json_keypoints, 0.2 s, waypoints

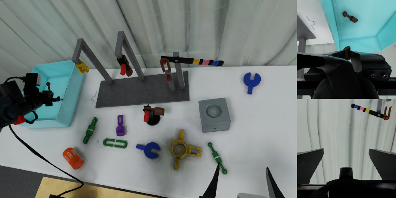R 249 -247 264, 100 3 -5, -3 100 0, 85. L 456 451 151, 71 21 -68, -15 98 15, 16. Camera 165 -189 705, 45 32 -84, 20 -95 -26
{"right": {"points": [128.8, -251.4, 271.0, 250.4, -299.7, 264.2, 246.8, -194.8, 264.5]}, "left": {"points": [371.3, 425.0, 231.9, 453.2, 468.2, 153.5, 458.6, 433.3, 148.1]}}

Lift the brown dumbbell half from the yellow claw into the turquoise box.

{"right": {"points": [128.8, -251.4, 271.0, 250.4, -299.7, 264.3, 246.8, -194.8, 264.6]}, "left": {"points": [382.1, 473.4, 229.2, 444.3, 509.4, 132.6, 446.7, 489.9, 129.0]}}
